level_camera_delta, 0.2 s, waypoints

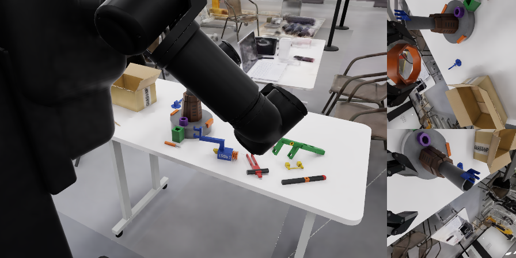R 71 416 965, 9 56 82, 79 -55 28, 68. L -164 327 1062, 39 69 61, -59 -32 74, 71. Camera 631, 0 52 85, 100 1 0

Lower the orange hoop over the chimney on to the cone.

R500500500500500500501 L523485495501509484458
